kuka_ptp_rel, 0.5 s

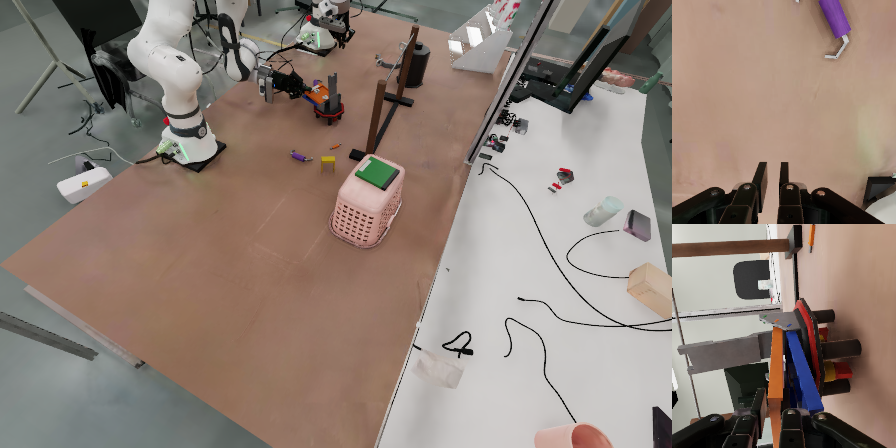R joints 82 34 10 -134 -99 94 -99, 230 -49 101, 97 19 -13, -14 4 -99, 17. L joints -34 -16 -21 -153 6 126 33, 233 276 172, 0 27 -96, -100 0 0, 14. Camera 861 -1149 871, -22 54 -81, 89 44 6

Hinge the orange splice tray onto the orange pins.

R: PTP_REL {A1 2.63, A2 -2.37, A3 3.67, A4 -1.09, A5 8.05, A6 -2.40, A7 0.72}
R: GRIP(19.0)
L: GRIP(14.0)
